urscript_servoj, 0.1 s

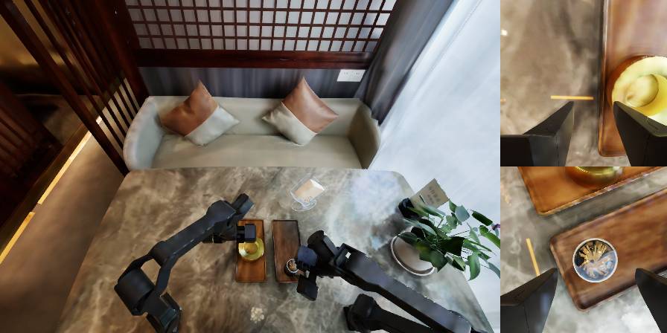R joints 45 56 36 -43 -9 -18, 145 -128 94, 20 43 -88, 91 -42 1, 66. L joints -40 95 71 -62 -2 -40, 239 115 95, 7 -3 -100, 0 -100 3, 34. Camera -42 61 877, 63 -2 -78, -1 -100 2
servoj([0.7818, 0.9787, 0.6324, -0.7531, -0.1590, -0.3200]) # right
rq_move(60) # right
servoj([-0.6992, 1.6562, 1.2467, -1.0856, -0.0270, -0.6921]) # left
rq_move(154) # left

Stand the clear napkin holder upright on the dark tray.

servoj([-0.5699, 1.4540, 1.1799, -1.1411, -0.0743, -0.5660]) # left
rq_move(150) # left
